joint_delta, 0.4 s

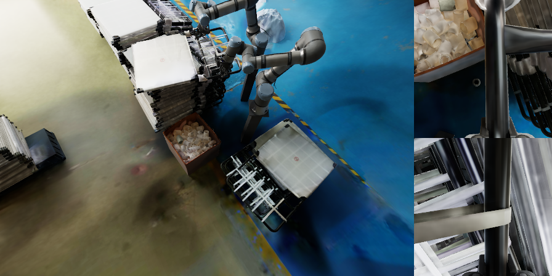R joints -68 -111 -79 -239 -80 93, 568 -256 824, 39 -3 -92, 88 29 37, 20. L joints -90 -63 -132 -63 92 -18, 338 166 818, 22 4 -98, 31 -95 3, 19. Camera 388 1268 1934, 2 -45 -89, -100 -7 2

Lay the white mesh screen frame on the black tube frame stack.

R369405640508396273480 L253367567551591148481
